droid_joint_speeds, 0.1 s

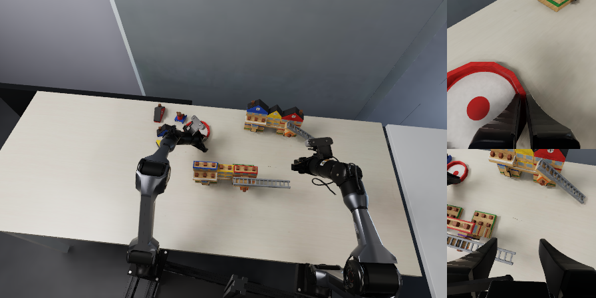R joints 11 79 -63 19 47 -16, 346 -218 247, 57 25 -78, 24 -96 -14, 55. L joints -6 133 -93 -66 36 93, 551 179 20, 51 -50 -71, -70 -71 -1, 7. Camera -120 43 1056, 51 3 -86, 10 -99 3

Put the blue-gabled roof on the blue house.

[0.00, 0.00, 0.00, 0.00, 0.00, 0.00, 0.43, -0.17, -0.05, -0.19, 0.28, 0.04, -0.29, 1.00]
